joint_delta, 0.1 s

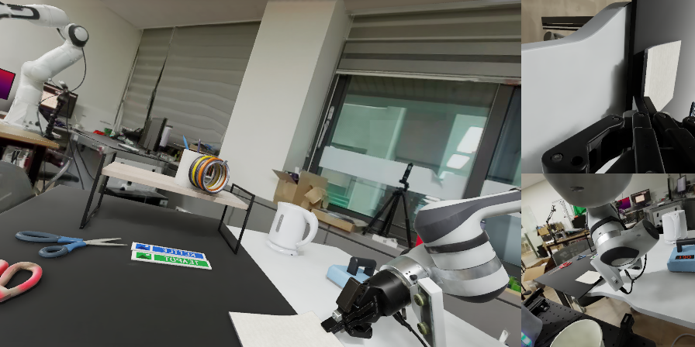R joints -99 66 53 -142 -17 144 -26, 371 -6 31, 6 82 -57, 5 57 82, 4. Camera 50 397 264, 88 -47 0, -44 -84 30

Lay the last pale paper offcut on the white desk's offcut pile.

R492493504494501498497496
